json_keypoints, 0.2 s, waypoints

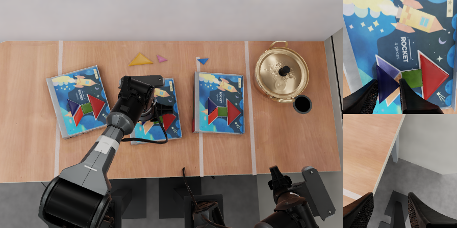R 80 -354 103, 13 -33 -93, -93 -37 0, 42. L 291 26 52, -3 -7 -100, 5 -100 6, 28. Camera 146 5 853, 19 -7 -98, 1 -100 7
{"right": {"points": [64.4, -314.6, 214.9, 109.1, -342.8, 102.7, 51.0, -366.0, 102.8]}, "left": {"points": [294.3, 33.5, 172.1, 291.9, 1.7, 53.9, 289.7, 49.4, 50.8]}}

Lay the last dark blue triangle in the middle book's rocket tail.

{"right": {"points": [64.3, -314.5, 214.7, 109.3, -342.5, 102.5, 50.6, -365.9, 102.6]}, "left": {"points": [302.2, 38.5, 170.3, 302.9, 8.4, 52.4, 296.1, 48.0, 49.1]}}
